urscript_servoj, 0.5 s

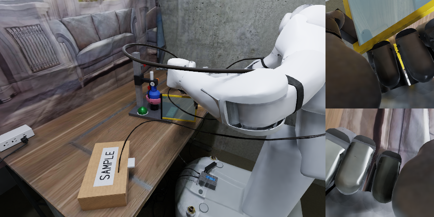R joints -47 -27 -23 -80 35 16 -1, 664 -139 188, 44 88 18, -85 35 39, 94, tips -56 -109 234, -58 -224 233, -13 -140 136, 7 -140 130, 21 -146 122. L joints 39 75 30 -124 26 -42 -24, 331 106 148, 1 1 -100, 49 -87 0, 30, tips -59 151 219, -61 192 220, -25 149 130, -6 151 126, 10 156 118. Camera 98 807 546, 44 -74 -51, -86 -51 0
servoj([-0.8232, -0.4745, -0.4085, -1.3930, 0.6187, 0.2806, -0.0139]) # right
rq_move(0) # right
set_thumb([-0.056, -0.109, 0.234]) # right
set_index([-0.058, -0.224, 0.233]) # right
set_middle([-0.013, -0.140, 0.136]) # right
set_ring([0.007, -0.140, 0.130]) # right
set_little([0.021, -0.146, 0.122]) # right
servoj([0.6855, 1.3093, 0.5306, -2.1699, 0.4554, -0.7377, -0.4250]) # left
rq_move(175) # left
set_thumb([-0.059, 0.151, 0.219]) # left
set_index([-0.061, 0.192, 0.220]) # left
set_middle([-0.025, 0.149, 0.130]) # left
set_ring([-0.006, 0.151, 0.126]) # left
set_little([0.010, 0.156, 0.118]) # left

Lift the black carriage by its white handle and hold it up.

servoj([-0.7502, -0.5600, -0.3998, -1.3922, 0.7070, 0.1650, 0.1915]) # right
rq_move(235) # right
set_thumb([-0.038, -0.149, 0.233]) # right
set_index([-0.038, -0.174, 0.233]) # right
servoj([0.6834, 1.3080, 0.5290, -2.1763, 0.4442, -0.7446, -0.4298]) # left
rq_move(134) # left
set_thumb([-0.062, 0.146, 0.220]) # left
set_index([-0.062, 0.196, 0.221]) # left
